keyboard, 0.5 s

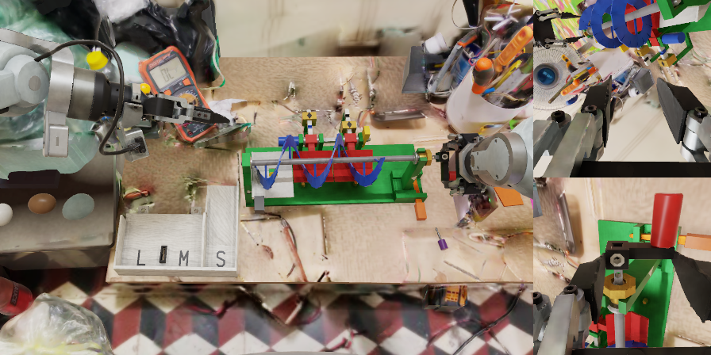R 304 714 371, -1 90 43, 3 43 -90, 50. L -81 613 402, 87 49 12, -47 72 50, 35. Camera 844, -1 90 44, 100 1 0

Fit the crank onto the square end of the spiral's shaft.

R> a2 x41
